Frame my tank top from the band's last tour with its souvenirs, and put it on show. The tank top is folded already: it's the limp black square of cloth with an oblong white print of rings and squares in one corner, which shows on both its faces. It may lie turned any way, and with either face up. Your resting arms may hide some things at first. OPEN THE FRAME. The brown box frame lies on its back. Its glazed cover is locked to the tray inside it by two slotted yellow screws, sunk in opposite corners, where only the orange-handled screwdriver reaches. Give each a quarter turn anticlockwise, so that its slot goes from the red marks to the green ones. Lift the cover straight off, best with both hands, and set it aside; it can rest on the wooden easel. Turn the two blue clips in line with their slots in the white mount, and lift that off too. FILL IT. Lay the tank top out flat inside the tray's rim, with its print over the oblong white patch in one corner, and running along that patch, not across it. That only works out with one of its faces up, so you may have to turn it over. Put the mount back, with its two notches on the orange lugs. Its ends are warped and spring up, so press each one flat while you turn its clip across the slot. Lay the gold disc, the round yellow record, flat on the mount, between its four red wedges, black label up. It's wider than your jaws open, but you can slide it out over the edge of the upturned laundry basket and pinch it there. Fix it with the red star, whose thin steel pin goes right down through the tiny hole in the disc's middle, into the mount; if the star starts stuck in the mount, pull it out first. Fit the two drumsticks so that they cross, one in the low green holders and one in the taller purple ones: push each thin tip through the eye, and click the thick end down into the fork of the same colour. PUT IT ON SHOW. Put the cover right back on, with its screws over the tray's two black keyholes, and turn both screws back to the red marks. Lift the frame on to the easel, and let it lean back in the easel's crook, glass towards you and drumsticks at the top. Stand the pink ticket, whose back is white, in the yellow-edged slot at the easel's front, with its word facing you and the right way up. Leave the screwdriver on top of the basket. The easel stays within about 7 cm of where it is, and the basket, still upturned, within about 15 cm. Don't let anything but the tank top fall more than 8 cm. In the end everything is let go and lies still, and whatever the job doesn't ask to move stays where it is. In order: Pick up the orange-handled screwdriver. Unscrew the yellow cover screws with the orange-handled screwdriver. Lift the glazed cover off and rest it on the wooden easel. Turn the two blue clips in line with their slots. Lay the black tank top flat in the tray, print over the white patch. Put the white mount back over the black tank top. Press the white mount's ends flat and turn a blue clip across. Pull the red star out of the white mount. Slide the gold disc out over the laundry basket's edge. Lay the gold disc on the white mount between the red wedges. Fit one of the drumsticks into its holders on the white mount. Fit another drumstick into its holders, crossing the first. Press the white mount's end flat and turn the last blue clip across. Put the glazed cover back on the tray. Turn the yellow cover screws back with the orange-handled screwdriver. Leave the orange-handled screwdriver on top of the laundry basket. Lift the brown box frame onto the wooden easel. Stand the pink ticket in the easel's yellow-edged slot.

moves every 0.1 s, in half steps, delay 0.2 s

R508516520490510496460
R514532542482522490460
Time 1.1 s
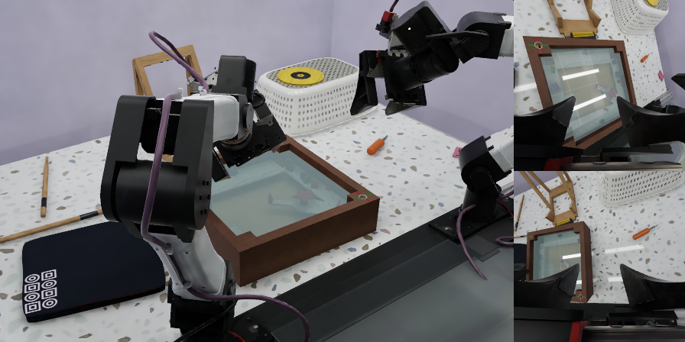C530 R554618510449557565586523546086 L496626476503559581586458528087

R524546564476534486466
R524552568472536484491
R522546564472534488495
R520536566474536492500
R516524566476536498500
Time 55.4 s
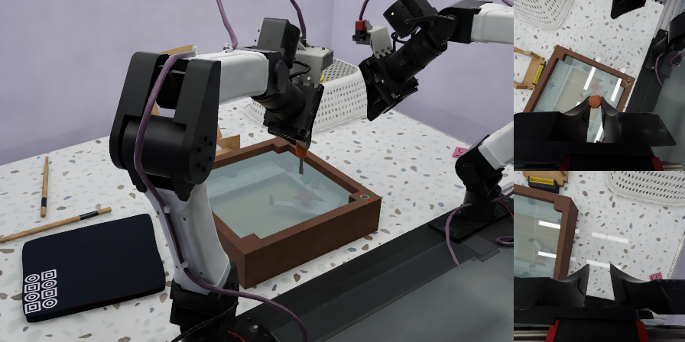C530 R559624519451574546569501572043 L522619477545564563582498443020

L592464492510538492490
L598458496512540490490
L590458498512536490490
L590468498512534490490
L582476500512530490490
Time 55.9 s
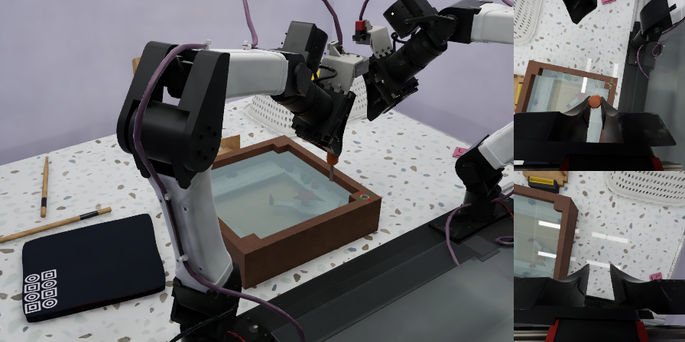C530 R559624519451574546569501572043 L535620474556564553569498428020

L578478502512528490490
L558486502510520490490
L538490504508514492490
L524492504506508492490
L518500500504506496490
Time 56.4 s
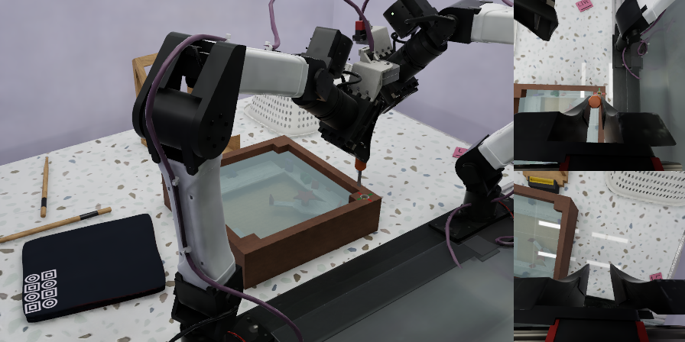C530 R559624519451574546569501572043 L546622473565562545558498418020

L514510496502506498490
L512518492
L510520492498506500490
L510518492
L512512494
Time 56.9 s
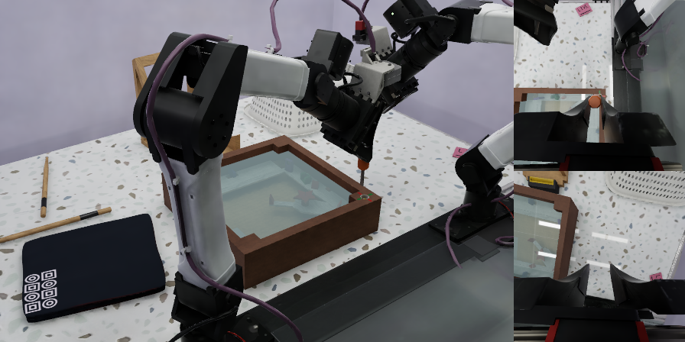C530 R559624519451574546569501572043 L547623473566561545557499418020

L512508494
L512502494
L512500494
L512500494
L512500494
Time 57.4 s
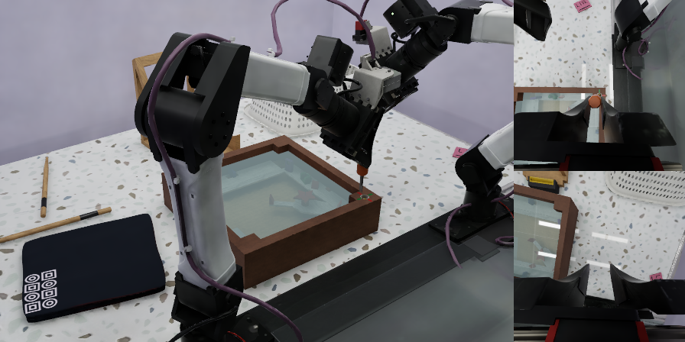C530 R559624519451574546569501572043 L547625473565561544557499418020

L510500494
L508500496
hold
hold
hold
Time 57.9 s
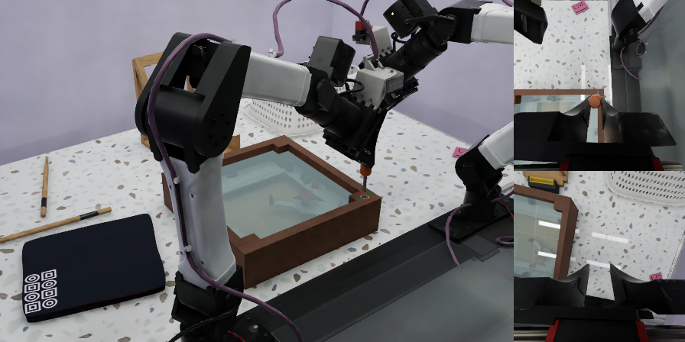C530 R559624519451574546569501572043 L548625473567560543555499417020

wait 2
L502502500500500504490
L502506498502502508490
L502508500502500506490
L498508502
L494506506
L492508508502496504490
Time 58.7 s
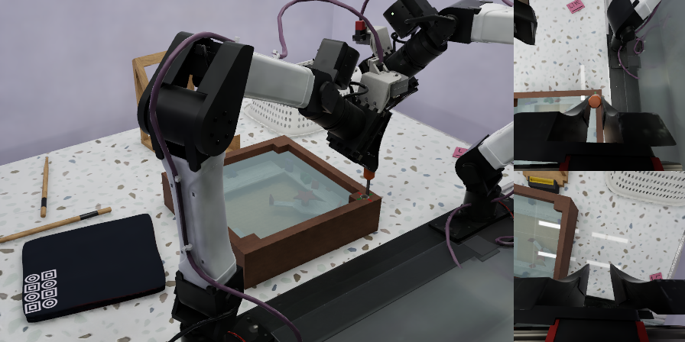C530 R559624519451574546569501572043 L550626471568561541553499415020

L492512508
L492514508
L492514506
L492512506
L492514506
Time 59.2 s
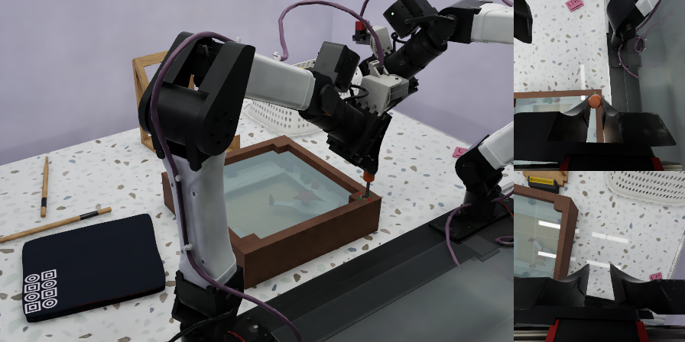C530 R559624519451574546569501572043 L550627471567561541552499415020

L492516504500496504490
L490520502498496506490
L488522502496496506490
L488522500496496506490
L488522500496496506490
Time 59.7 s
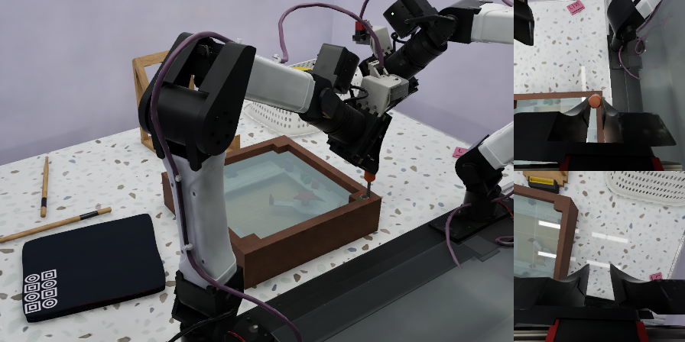C530 R559624519451574546569501572043 L550627472568560542552500415020

L488522500496496506490
L488522500496496506490
L488522498496496508490
L488522498496496508490
L488522498494496508490
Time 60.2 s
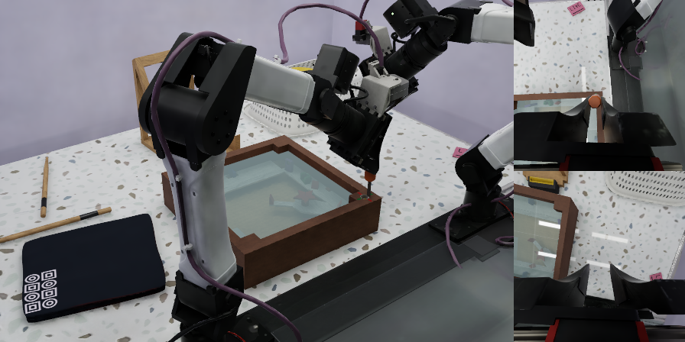C530 R559624519451574546569501572043 L550627472568559543552501415020

L488520498494496506490
L488520496494496506490
L490520496494496506490
L490520496494496506490
L490520496494496506490
L490520496494496506490
L490520496494496506490
L490520496494496506490
L490520496494496506490
L490520496494496506490
L492506496494496508490
L496494494492496508490
L502474502498498504490
L508454510502498500490
L496452502508498494490
L488450496512498492490
L484450490514498488490
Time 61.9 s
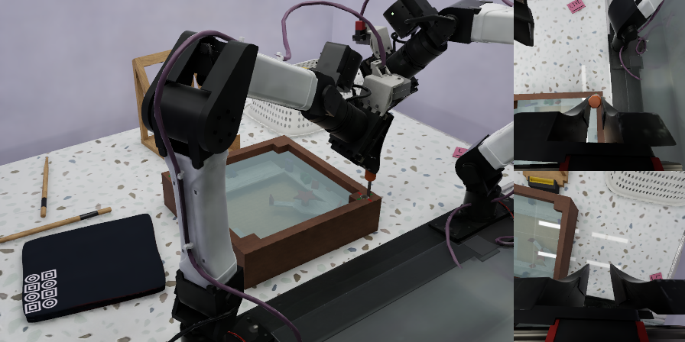C530 R559624519451574546569501572043 L550627473566562542553500415020

L486454492514498490490
L500448500514500488490
L506452504510500488490
L506458506508500490490
L506462506508500490490
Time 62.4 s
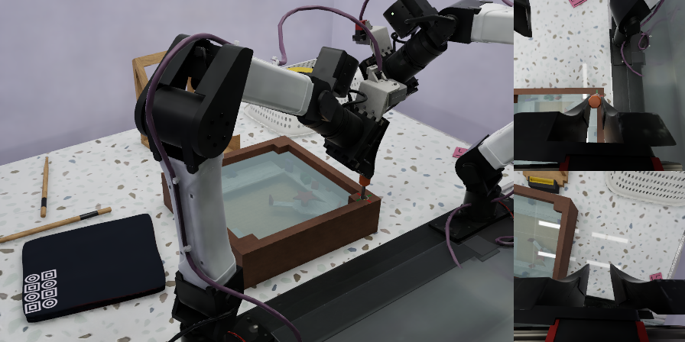C530 R559624519451574546569501572043 L548629471565562543554502416020

L506466506506500492490
L508472506506500492490
L508472506506500492490
L506470506506500492490
L506470508506500492490
L506470508506500492490
L506470506506500492490
L508470506506500492490
L508470506506500492490
L506472506506500492490
L506472506506502492490
L506472506506500492490
L506472506506500492490
L506474506506500494490
L506476506506502494490
L506480504504502496490
L508486504
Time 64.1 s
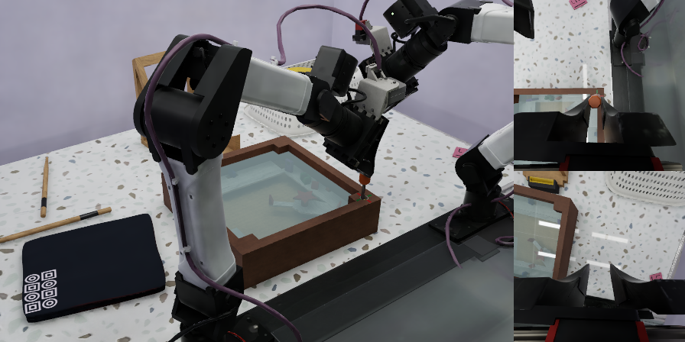C530 R559624519451574546569501572043 L548628471566561544554502416020

L508490502
L506492502
L504496500
hold
hold
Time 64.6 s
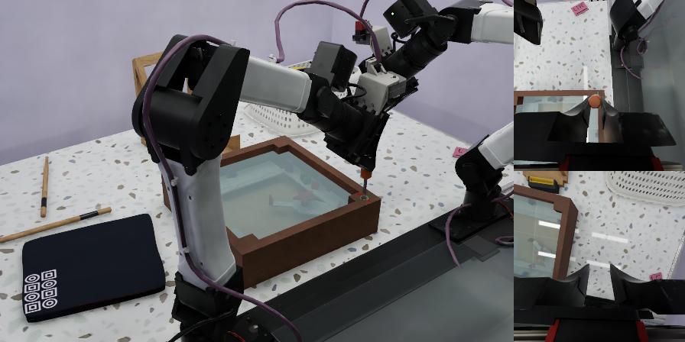C530 R559624519451574546569501572043 L549626472567559545554502416020

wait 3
L498508498
L498514494496500502490
L498514494
L498512496
L496512496
L496514496
L498514496
L498514494
L498512494
L496512496
L496512496
L496512496
L498512496
L498512496
L496512496
L496512496
L498512496
L498508496
L500504498
hold
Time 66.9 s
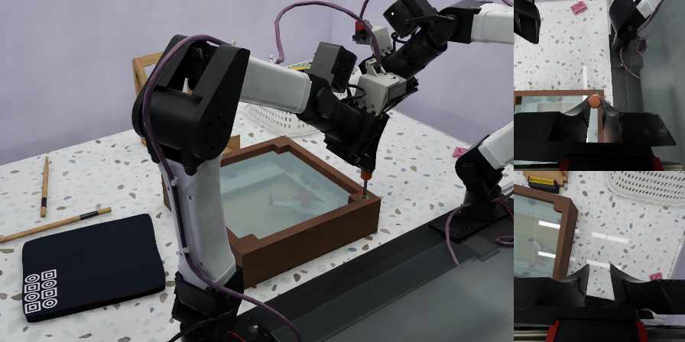C530 R559624519451574546569501572043 L548626471567560544554502416020

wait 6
L500504500
L500508502
L500510502498500502490
L502510504
L502506504
L502502504
L502504504500500500490
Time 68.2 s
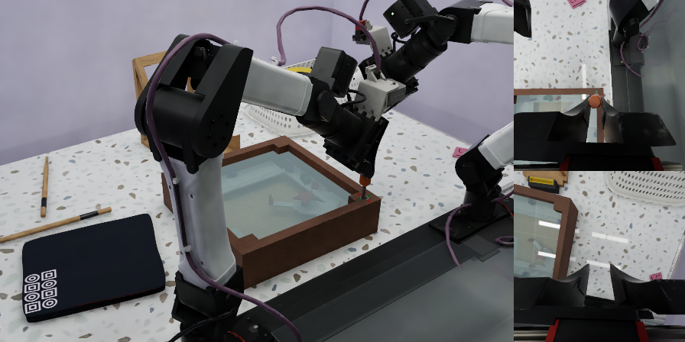C530 R559624519451574546569501572043 L548629471566562543554501416020

L502506502
L504508502
L504508502498500502490
L502508504
L502508504
L502508504
L502508502
L500506502
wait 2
L492504506500482502490
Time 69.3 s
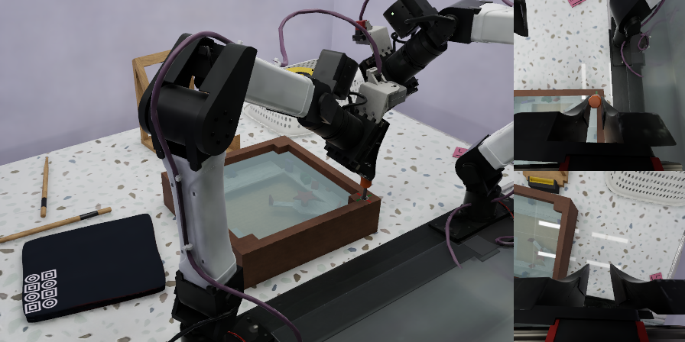C530 R559624519451574546569501572043 L549630471566562542554500416020

L486508512500466502490
L486508512500450500490
L484508508500442500490
L482510506502438500490
L482510506500436500490
L480510504500436500490
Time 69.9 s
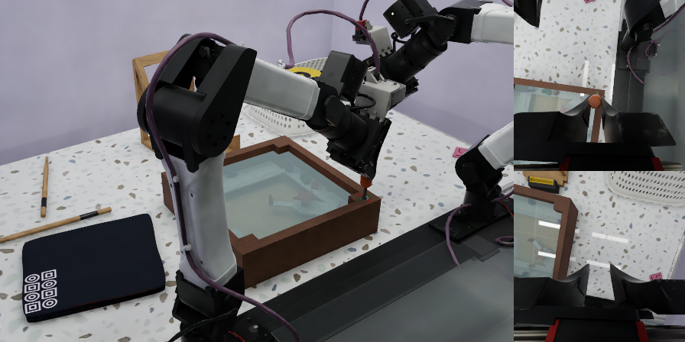C530 R559624519451574546569501572043 L549630472557563553569499427020

L478512504500438498490
L478512502500440498490
L478512500498442498490
L478514498498442500490
L478514498496442502490
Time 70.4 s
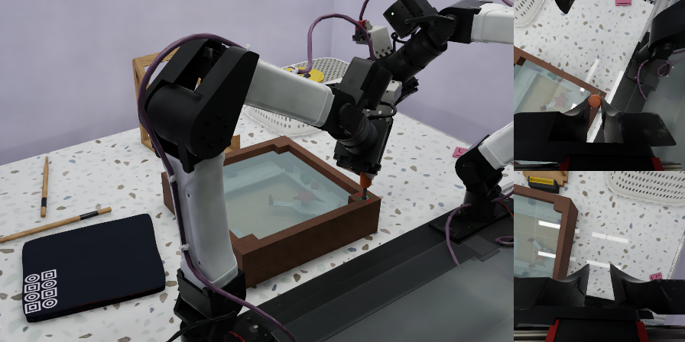C530 R559624519451574546569501572043 L548630472535562570590499456020

L478516496496442502490
L476516494496442502490
L476516492496444502490
L476516490494444502490
L474516488494444502490
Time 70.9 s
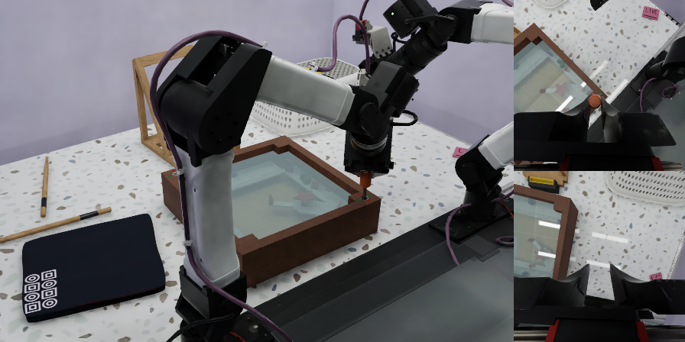C530 R559624519451574546569501572043 L548630472513562578599497486020

L474518486494446502490
L474516486496446502490
L476516484494448502490
L476516484494450502490
L476514482494452502490
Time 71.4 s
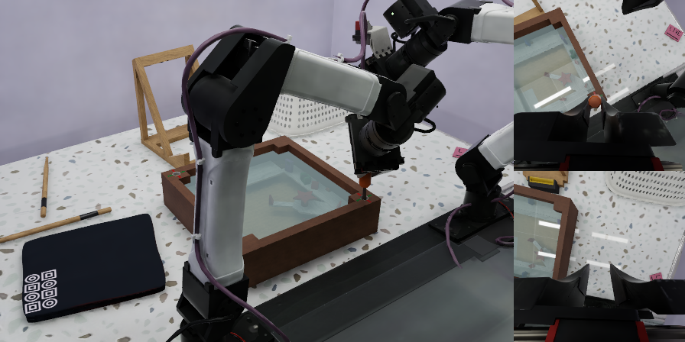C530 R559624519451574546569501572043 L547630472490563577598496517020

L476514482494452502490
L476514480494454504490
L476512480494454504490
L476512478494454504490
L486510484496458502490
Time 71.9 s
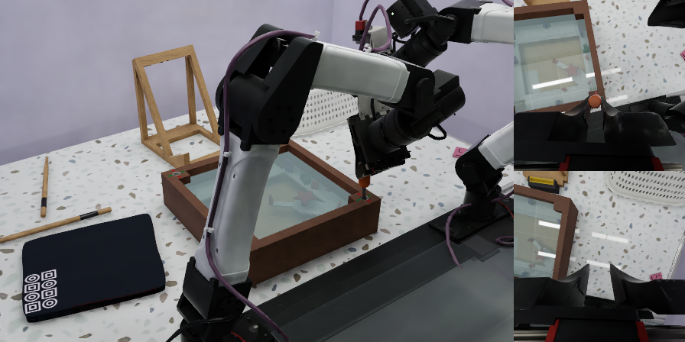C530 R559624519451574546569501572043 L546630472470565570590495544020

L496510492498464500490
L496510492498476502490
L496510492500484500490
L506508498500496498490
L514508504502504498490
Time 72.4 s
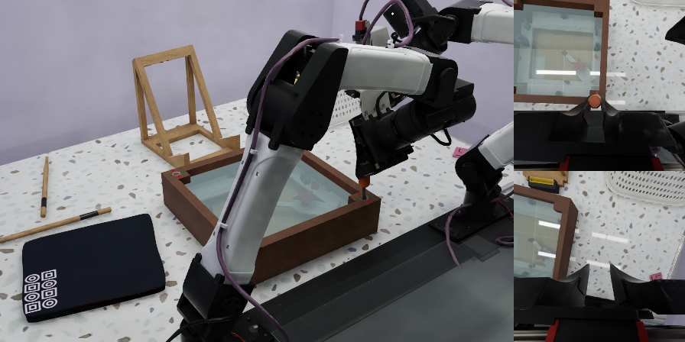C530 R559624519451574546569501572043 L546630472457566562580495560020

L506506498500512502490
L494504490498516504490
L494494490498514504490
L494484490498512502490
L494472492496510506490
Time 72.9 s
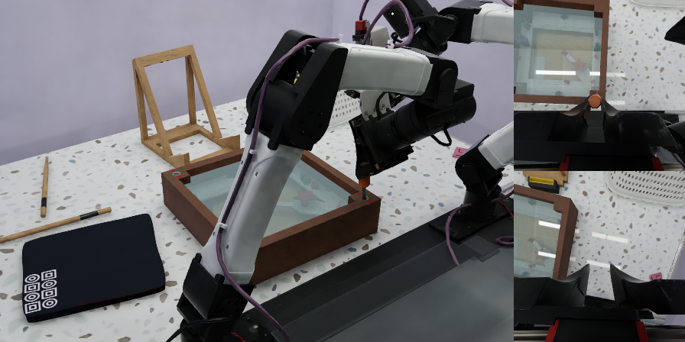C530 R559624519451574546569501572043 L546630472459565564581494558020

L490464488496508508490
L498434494500514504490
L508406500504520500490
L496408488506532502490
L480416474506538506490
